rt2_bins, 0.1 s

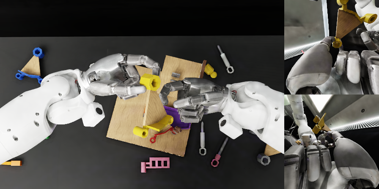R 379 -26 371, -42 66 63, -23 -74 63, 19, tips -47 -80 194, -43 -106 194, -26 -77 96, -8 -80 90, 10 -86 79. L 407 24 423, -43 -76 48, 69 -62 -36, 27, tips -47 78 193, -46 115 194, -25 79 99, -6 81 93, 14 87 84. Camera 260 33 1030, 20 0 -98, 2 -100 0

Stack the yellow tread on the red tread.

0 126 132 132 128 127 128 171 127 130 129 127 126 129 128 128 128 128 128 128 128 128 128 128 128 128 128 128 128 255 128 128 128 128 128 128 128 128 128 128 128 128 128 128 128
